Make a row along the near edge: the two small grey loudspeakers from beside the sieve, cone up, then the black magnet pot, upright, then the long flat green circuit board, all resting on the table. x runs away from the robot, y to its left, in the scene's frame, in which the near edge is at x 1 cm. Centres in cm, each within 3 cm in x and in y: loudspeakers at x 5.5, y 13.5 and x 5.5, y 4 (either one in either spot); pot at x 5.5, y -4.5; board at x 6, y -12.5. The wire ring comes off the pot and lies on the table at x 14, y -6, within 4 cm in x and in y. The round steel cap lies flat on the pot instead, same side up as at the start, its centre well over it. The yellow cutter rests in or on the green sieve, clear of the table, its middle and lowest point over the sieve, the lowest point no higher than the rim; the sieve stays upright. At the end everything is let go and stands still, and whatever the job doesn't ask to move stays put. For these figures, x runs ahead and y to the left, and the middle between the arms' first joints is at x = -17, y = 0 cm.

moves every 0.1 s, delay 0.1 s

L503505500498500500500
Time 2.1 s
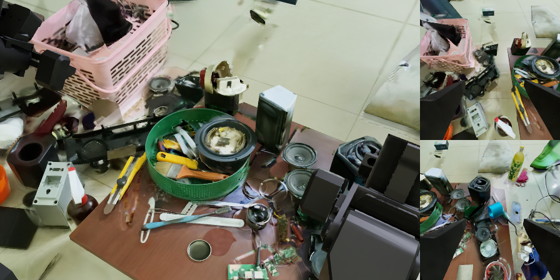C545 R557620338538567564586501448085 L422619420538562569586503449086

L512519499491500500500
L523538496482499501500
L531554492475498503500
L534566485471496506500
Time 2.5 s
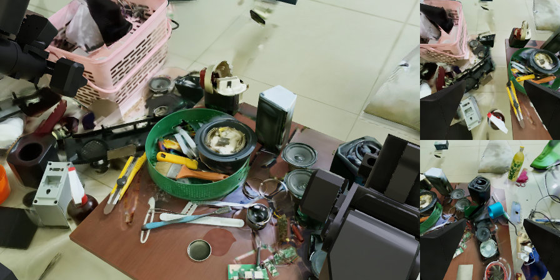C545 R557620338538567564586501448085 L428630419537573558587496451086

L535571477469494509500
L531574468469493512500
L526571463472492515500
L518563462476492516500
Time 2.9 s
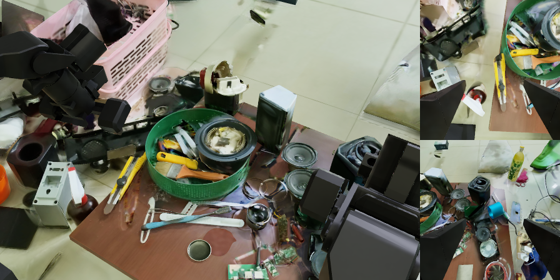C545 R557620338538567564586501448085 L441658409521595525592490462086

L511553464481493516500
L506539472486494513500
L503524481492496509500
L501509493497498504500
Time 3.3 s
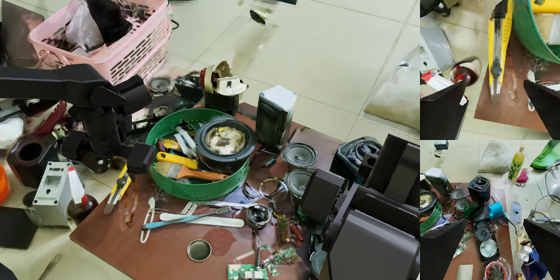C545 R557620338538567564586501448085 L445678395500600502596501472086

hold
hold
hold
hold
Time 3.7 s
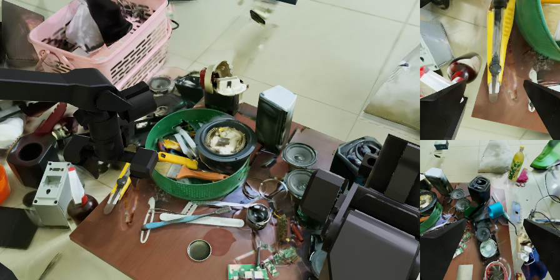C545 R557620338538567564586501448085 L445679394498600500596502474086

L500506500500501500462
L500512501500501500462
L500516501500501500475
L501515500
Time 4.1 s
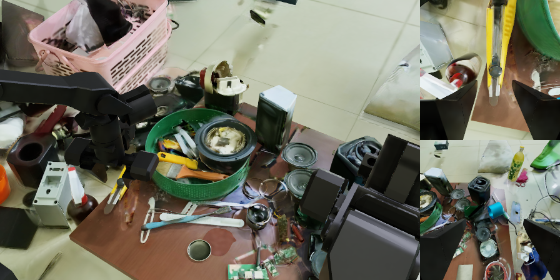C545 R557620338538567564586501448085 L445682395498600500596502473044

L501515500500501500511
L500515500
L500509500500501500470
L500503500500501500468
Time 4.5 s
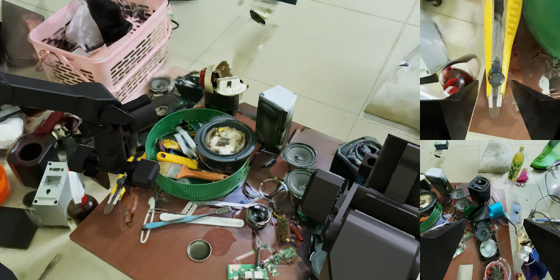C545 R557620338538567564586501448085 L445688395498600500596502472035

L500500500500500500481
L500500500500500500492
L500500500500500500492
L501500500500500499492
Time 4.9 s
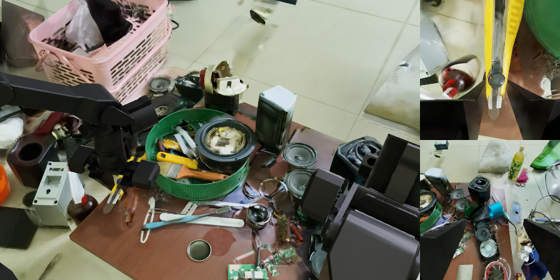C545 R557620338538567564586501448085 L445688395498600501596502471025

L493478500
L486456500
L491441501
L498440500
L501464500
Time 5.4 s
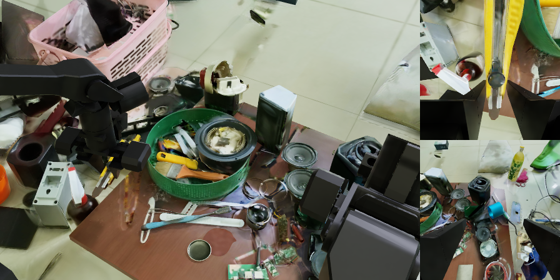C545 R557620338538567564586501448085 L442668395498600501596502471025

L500488500
hold
hold
hold
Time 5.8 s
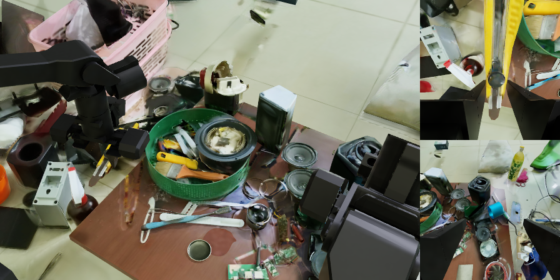C545 R557620338538567564586501448085 L442665395498600501596502471025

hold
L505500503500499499490
L519501511501495497490
L536502520502490494490
L550505527503485491490
L557507530502483489490
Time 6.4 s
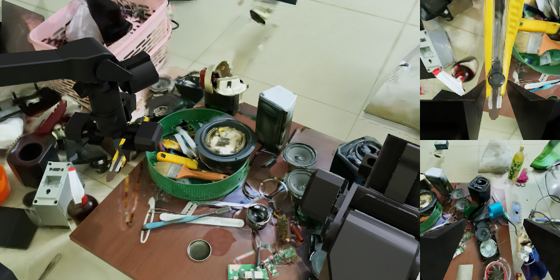C545 R557620338538567564586501448085 L455666402505600503598496483025

L557510529501484489490
L552510526501485489490
L541509521501488491490
L526506512500492494490
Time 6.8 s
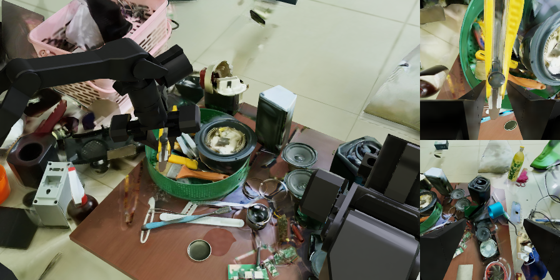C545 R557620338538567564586501448085 L473670411517598507599483502025

L511502505500497497490
L503500501
hold
hold
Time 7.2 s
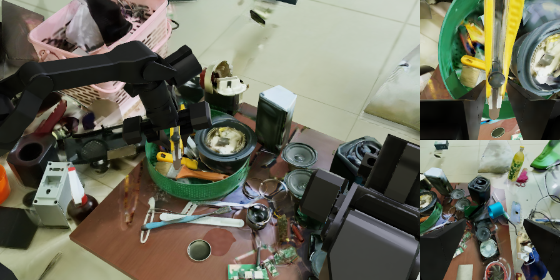C545 R557620338538567564586501448085 L478672413520598508598479506025

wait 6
L500506500
L500511500
L500515500
L500515501
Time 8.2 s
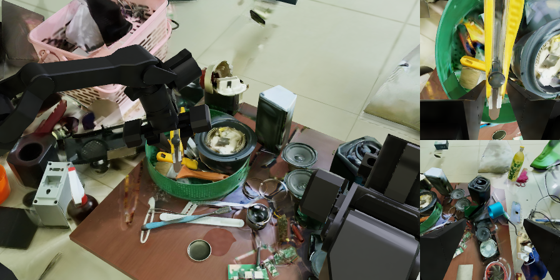C545 R557620338538567564586501448085 L478675413520598508598479506025

L500515500
L500515500
L500516500
L500510500
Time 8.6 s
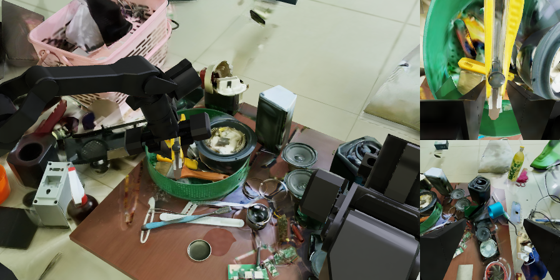C545 R557620338538567564586501448085 L478680413520598508598479506025

L499503500500500500516
L499500500500500500516
L500500500500500500512
hold
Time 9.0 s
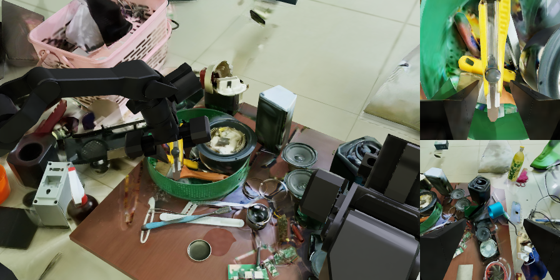C545 R557620338538567564586501448085 L478682413520598508598479506041

hold
hold
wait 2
L494477498
L489454496
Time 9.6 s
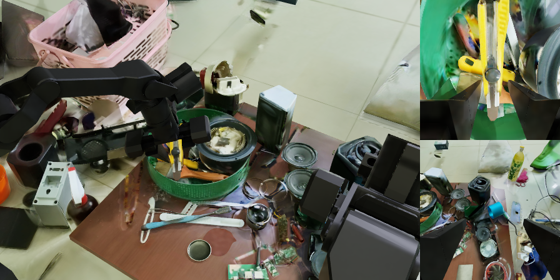C545 R557620338538567564586501448085 L478681413520598508598479506039

L496451483500500500522
L505463471500499500522
L511471464500500500511
L511470464
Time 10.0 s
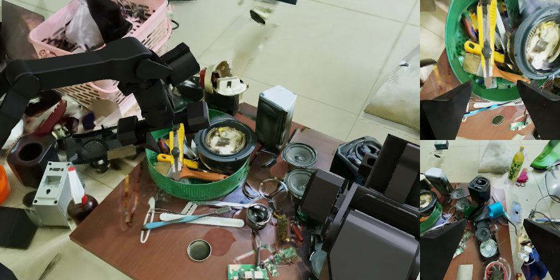C545 R557620338538567564586501448085 L478663403520598507598479506060

L506481479
L502493493
hold
hold
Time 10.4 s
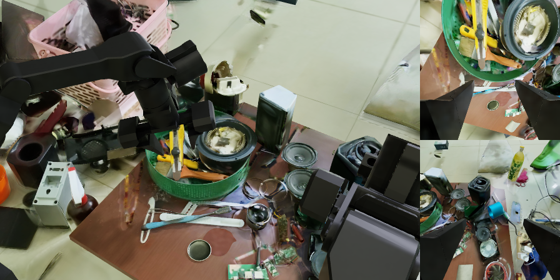C545 R557620338538567564586501448085 L480658398520598508598479506060

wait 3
L500501499500501501500
L502503495501505502500
L506505490502512502500
L509510485502518503500
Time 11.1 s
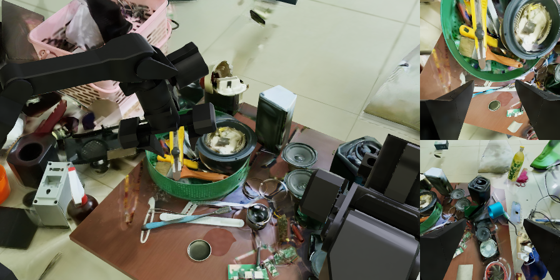C545 R557620338538567564586501448085 L481659396519598507598481499060

L510514480502523505500
L511516477503527506500
L512517473503530506500
L512518471503532506500
